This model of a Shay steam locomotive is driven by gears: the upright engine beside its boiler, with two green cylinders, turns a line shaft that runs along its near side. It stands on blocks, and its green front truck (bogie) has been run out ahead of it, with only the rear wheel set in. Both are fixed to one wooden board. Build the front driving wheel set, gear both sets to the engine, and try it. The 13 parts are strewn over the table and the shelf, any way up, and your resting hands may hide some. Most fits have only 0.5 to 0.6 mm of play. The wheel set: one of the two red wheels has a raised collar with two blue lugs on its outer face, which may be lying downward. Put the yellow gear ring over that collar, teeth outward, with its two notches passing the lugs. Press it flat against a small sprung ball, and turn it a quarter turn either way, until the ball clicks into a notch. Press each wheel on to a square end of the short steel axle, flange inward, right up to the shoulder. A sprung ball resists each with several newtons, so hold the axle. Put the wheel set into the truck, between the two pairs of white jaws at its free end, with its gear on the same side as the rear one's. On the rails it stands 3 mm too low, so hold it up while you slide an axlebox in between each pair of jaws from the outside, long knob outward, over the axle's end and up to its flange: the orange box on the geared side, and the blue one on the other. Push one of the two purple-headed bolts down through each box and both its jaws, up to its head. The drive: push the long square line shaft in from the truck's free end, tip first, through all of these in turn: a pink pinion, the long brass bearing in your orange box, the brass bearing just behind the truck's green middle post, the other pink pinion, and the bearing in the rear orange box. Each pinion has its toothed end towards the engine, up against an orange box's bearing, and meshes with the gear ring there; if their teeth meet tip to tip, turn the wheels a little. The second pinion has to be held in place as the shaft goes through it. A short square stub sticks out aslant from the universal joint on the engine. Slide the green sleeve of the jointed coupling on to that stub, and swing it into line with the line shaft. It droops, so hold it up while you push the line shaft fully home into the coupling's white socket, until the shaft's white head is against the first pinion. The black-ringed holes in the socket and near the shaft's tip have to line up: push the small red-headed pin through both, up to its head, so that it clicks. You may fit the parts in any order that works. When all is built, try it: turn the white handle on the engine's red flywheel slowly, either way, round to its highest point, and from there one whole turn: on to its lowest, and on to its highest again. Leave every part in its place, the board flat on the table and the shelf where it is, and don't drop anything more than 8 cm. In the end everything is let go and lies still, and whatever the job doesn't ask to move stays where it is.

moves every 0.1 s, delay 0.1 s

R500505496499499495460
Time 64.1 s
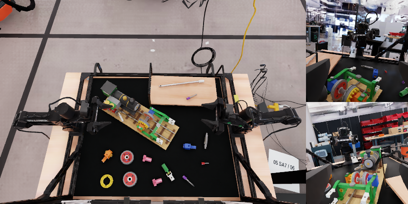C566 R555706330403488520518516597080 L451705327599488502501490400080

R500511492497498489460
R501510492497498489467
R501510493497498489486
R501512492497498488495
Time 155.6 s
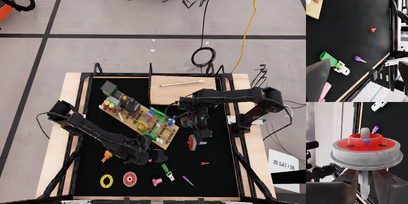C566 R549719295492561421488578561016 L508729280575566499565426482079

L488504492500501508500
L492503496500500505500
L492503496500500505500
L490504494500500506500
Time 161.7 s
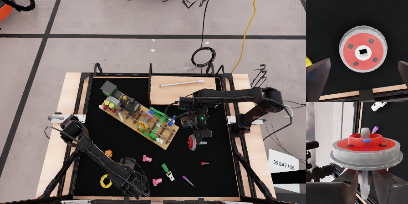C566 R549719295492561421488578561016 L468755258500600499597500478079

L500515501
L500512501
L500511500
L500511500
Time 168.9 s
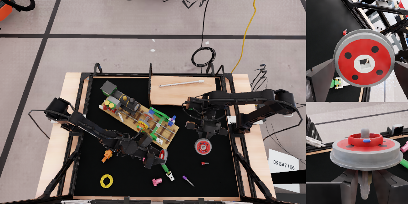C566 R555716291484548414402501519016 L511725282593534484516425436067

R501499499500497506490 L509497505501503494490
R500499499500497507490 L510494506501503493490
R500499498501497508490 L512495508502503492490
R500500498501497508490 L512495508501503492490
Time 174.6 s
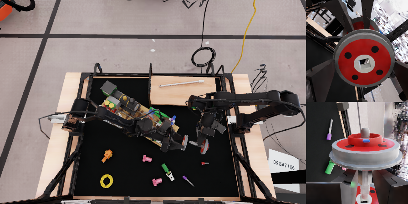C566 R551714291474546415489411455016 L535715295596504471483427434067

L502497504
L502497504
L501498503
L502499500
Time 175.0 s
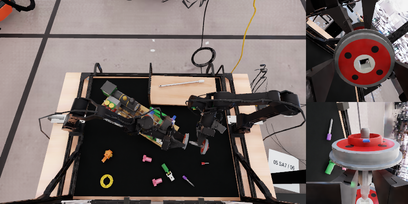C566 R551714291474546415489411455016 L536714297596504471483427434067

L504499499
L505499498
L505500499
L504500499
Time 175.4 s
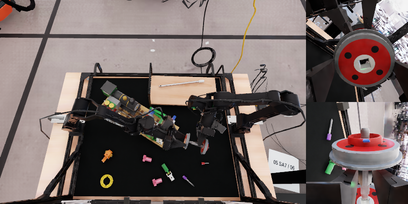C566 R551714291474546415489411455016 L537713296596504471483427434067

L502500500
hold
hold
hold
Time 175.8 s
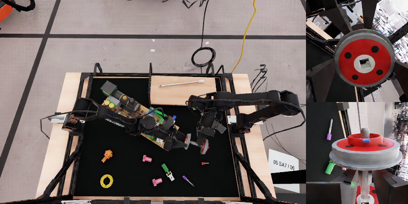C566 R551714291474546415489411455016 L538713296596504471483427434067

L502501499
L504500499
L505499498
L503499499
L503500498
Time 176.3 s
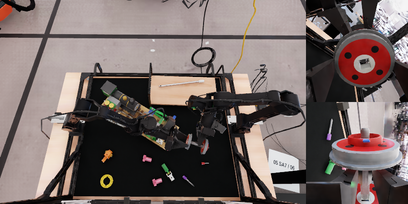C566 R551714291474546415489411455016 L540713296596504471482427434067

L504501498
L503500499
hold
hold
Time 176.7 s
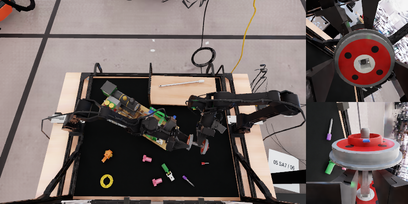C566 R551714291474546415489411455016 L541714295595504470482427434067

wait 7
L501500500
L504499499
L505501499
L505501499
L505500498
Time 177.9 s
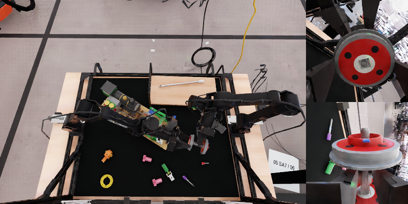C566 R551714291474546415489411455016 L542714295595504470482427434067

L504500498
L502500498
L502500499
L502500498
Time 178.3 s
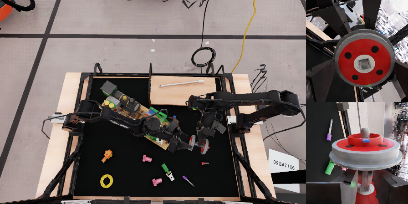C566 R551714291474546415489411455016 L543714295595504471482427434067

L501501498
hold
hold
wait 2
L502500499
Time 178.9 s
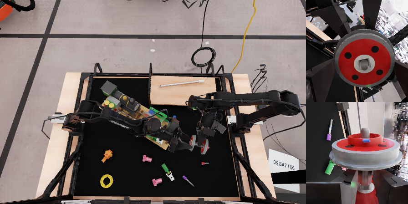C566 R551714291474546415489411455016 L544714294596504471483427433067

L504501500
L504501499499501500490
L504499498
L505500500
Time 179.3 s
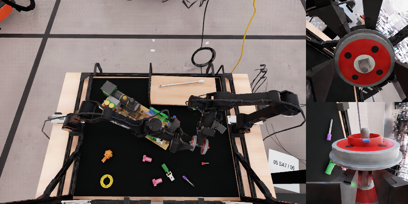C566 R551714291474546415489411455016 L545714294595504470482427434067

L503500500
L502500499
L502500498
L502499498
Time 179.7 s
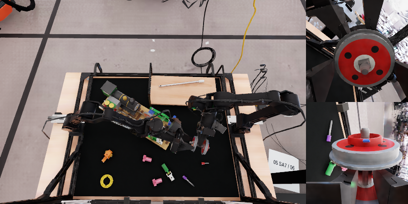C566 R552714291475546415489411456016 L546714293595504470482427434067

hold
R498499501 L500499501
R498499501 L498500502
R498499501 L499500502
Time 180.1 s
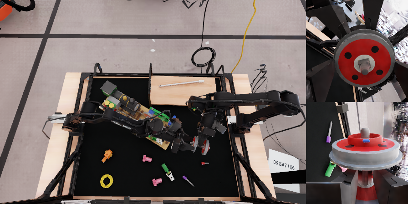C566 R552714291475546415489411456016 L546714293595503470482427434067

R498499501
hold
hold
hold
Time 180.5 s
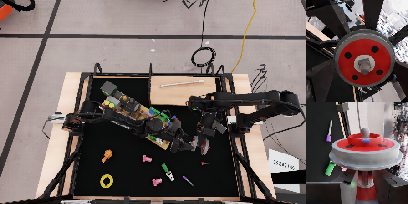C566 R551714291474546415489411456016 L546714293595503470482427434067

hold
hold
L500500500500500500514
L500500500500500500509
L501500500500500500506
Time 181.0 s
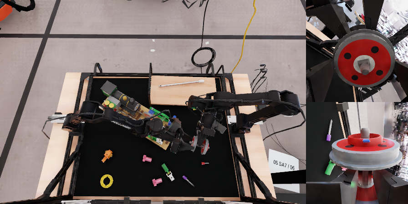C566 R551714291474546415489411455016 L546714293595503469481427434073

hold
hold
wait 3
L494501502
L488500502
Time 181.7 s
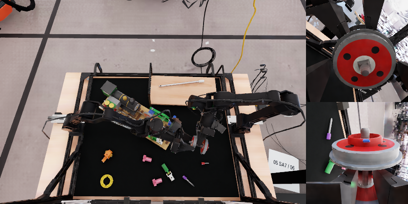C566 R551714291473546415490411455016 L545714294595504469482427434076

L485501504
L489500503
L489501501500499502500
L487501499500499503500
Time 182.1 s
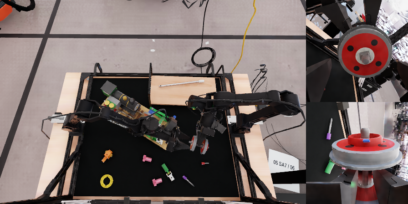C566 R551714291473546415489411455016 L541714295595504470482427434076

L485503499501499504500
L485503500501499504500
L485503499500500504500
L486502499500500503500
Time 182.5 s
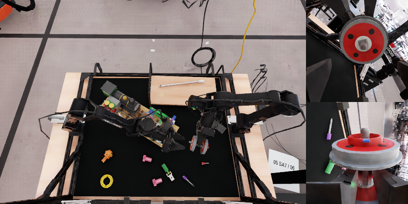C566 R551714291474546415489411455016 L534715294595510471487427433076

L489501499500499502500
L490502498500499504504
L488504495500499506500
L487505495501499506500
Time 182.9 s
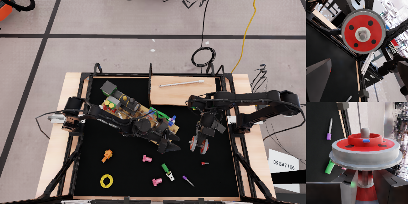C566 R551714291474546415489411455016 L529716293595515472492426433079

L487504495501498506500
L487505495500498506500
L487504495500498506500
L489504496500499505500
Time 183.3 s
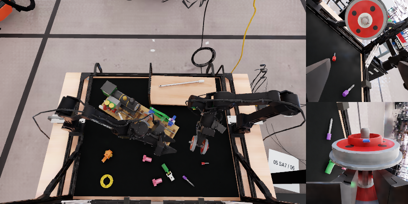C566 R551714291474546415489411455016 L524718291594523474499426432079

L489503496500499505500
L488505494500499506500
L487505495501498506500
L486505494501499506500
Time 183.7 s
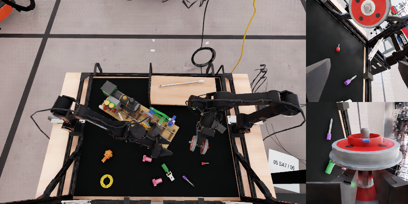C566 R551714291474546415489411455016 L520720289592530475505427432079

L487504495500499506500
L487505494500499506500
L489504495500499505500
L489504495500498505500
